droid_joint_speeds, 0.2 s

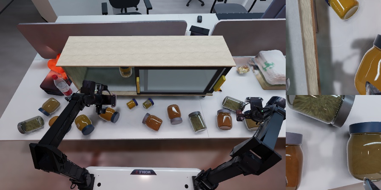R joints -46 104 91 -53 -8 -38, 327 -596 143, 36 -19 -92, -11 -98 16, 88. L joints -6 95 82 -43 14 89, 423 216 162, 47 -31 -83, -85 7 -51, 88. Camera 6 -15 891, 52 2 -85, 2 -100 -1

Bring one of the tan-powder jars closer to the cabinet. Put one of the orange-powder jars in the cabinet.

[-0.06, 0.66, 0.90, -0.47, 0.25, -0.14, 0.00, -0.09, -0.07, -0.03, -0.38, -0.33, 0.52, 0.00]
